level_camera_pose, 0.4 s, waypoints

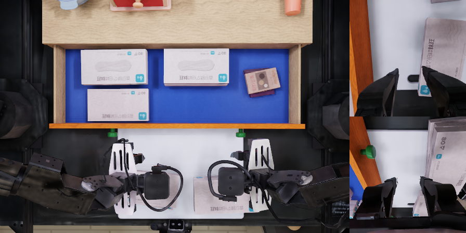R 142 642 -123, -35 94 0, 1 0 -100, 34. L -90 643 -130, 34 94 2, 3 1 -100, 34. Camera 755, -1 100 -1, 100 1 0
R535660219465594500501500400034 L477661218534594502503501400034

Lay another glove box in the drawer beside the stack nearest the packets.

R551663209465594499504501400034 L489662206534594502503501400034
